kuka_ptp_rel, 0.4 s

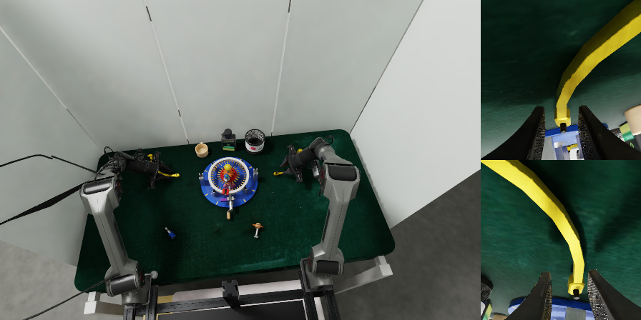R joints -10 127 -80 37 52 48, 427 -271 36, 13 47 -87, -98 -9 -20, 28. L joints 10 137 -91 -47 61 -39, 452 244 28, 7 -63 -77, 97 -14 19, 26. Camera -141 -42 1051, 53 -3 -85, -8 -100 -1

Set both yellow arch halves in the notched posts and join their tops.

R: PTP_REL {A1 0.09, A2 0.00, A3 0.26, A4 0.19, A5 -0.28, A6 -0.19}
R: GRIP(26.2)
L: PTP_REL {A1 -0.09, A2 0.09, A3 -0.07, A4 -0.04, A5 -0.01, A6 -0.02}
L: GRIP(25.7)
